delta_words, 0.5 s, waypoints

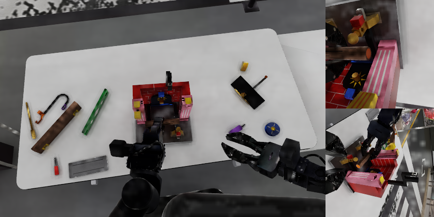R 204 711 159, -73 47 49, 55 -1 84, 21. L -8 837 260, 19 68 70, -6 -71 70, 23. Camera 925, 0 93 36, 100 0 0

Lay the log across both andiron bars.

R right 0 tipaway 0 close 1 L right 2 down 8 away 8 tipaway 0 close 23
